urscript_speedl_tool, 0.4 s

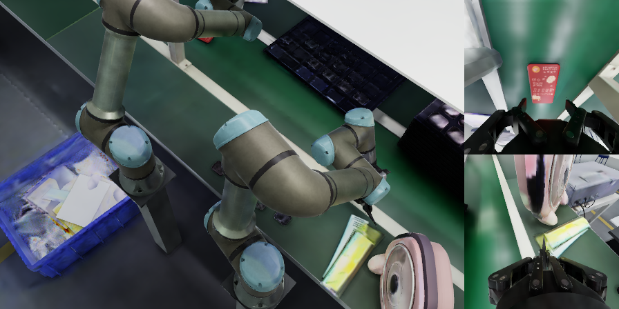R 412 1333 519, 21 83 -52, -92 -1 -38, 9. L -128 1349 1298, -49 82 30, -53 -1 -85, 88. Camera 1418, 0 89 46, 100 0 0

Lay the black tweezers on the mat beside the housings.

speedl(in_tool([-0.020, 0.203, -0.004, -0.73, 0.00, 1.09]), a=5) # right
rq_move(255) # right
speedl(in_tool([0.036, 0.015, -0.151, 0.00, 0.00, 0.00]), a=5) # left
rq_move(0) # left
